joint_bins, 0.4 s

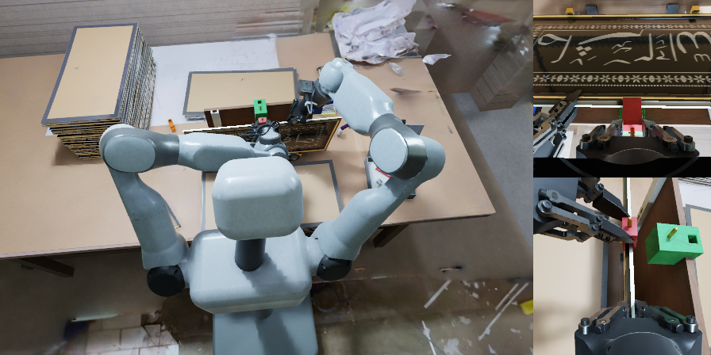R joints -80 -67 38 92 88 2 -61, 503 -162 316, 17 41 -90, 98 1 20, 10. L joints 96 86 -97 -110 6 15 69, 489 -74 364, 82 0 -57, 0 100 0, 28. Camera -193 -37 1215, 47 -3 -88, -9 -100 -1

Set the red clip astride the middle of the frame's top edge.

128 128 128 128 128 128 128 0 131 129 130 127 130 131 127 0
